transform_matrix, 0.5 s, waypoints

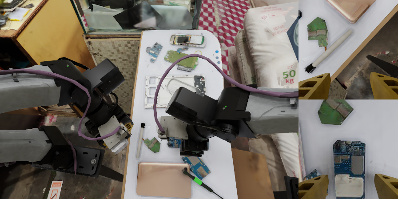R 104 19 18, 3 28 -96, 100 7 5, 57. L 81 207 37, -23 -36 -91, -75 66 -7, 50. Camera -55 58 552, 45 14 -88, 15 -99 -8
right matrix: -0.084 0.996 0.030 0.104 0.958 0.073 0.276 0.019 0.273 0.052 -0.961 0.018; gripper: 0.057
left matrix: -0.624 -0.747 -0.232 0.081 -0.660 0.662 -0.355 0.207 0.419 -0.068 -0.905 0.037; gripper: 0.050

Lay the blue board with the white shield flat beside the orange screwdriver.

right matrix: -0.082 0.995 0.050 0.105 0.961 0.066 0.268 0.018 0.263 0.070 -0.962 0.019
left matrix: -0.619 -0.755 -0.215 0.077 -0.656 0.648 -0.387 0.203 0.431 -0.098 -0.897 0.046; gripper: 0.049
